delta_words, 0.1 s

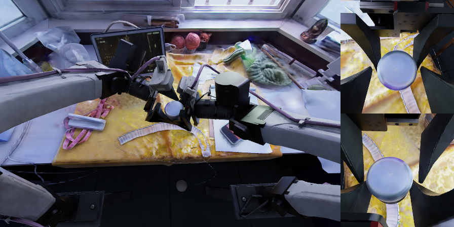R 22 435 216, -90 38 23, 25 1 97, 63. L 16 410 220, 91 34 -24, -24 -3 -97, 86. Camera 547, 1 90 44, 100 -2 0

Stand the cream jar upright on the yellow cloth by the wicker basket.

R right 0 close 41 L left 2 up 9 near 1 tipright 2 close 1
